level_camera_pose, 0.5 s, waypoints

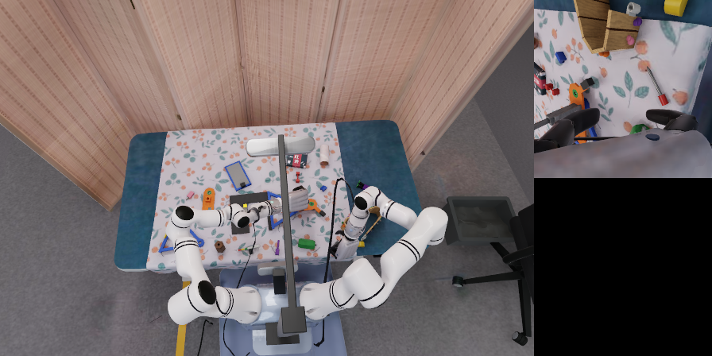R 266 1252 363, -10 80 59, 13 60 -79, 49, tips -10 91 129, -21 130 150, -26 82 95, -39 82 75, -56 86 66. L 97 1211 527, 0 96 27, 100 -2 8, 22, tips 15 95 113, 38 122 139, 39 81 90, 54 82 79, 65 87 60. Camera 1359, -2 89 46, 100 2 0
R567813341490580559513560421049t500500500i500500500m500500500r500500500l500500500 L524803382500596527600498508022t500500500i500500500m500500500r500500500l500500500

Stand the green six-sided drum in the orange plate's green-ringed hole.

R553821339486582555499556417047 L524803382500596527600498508028
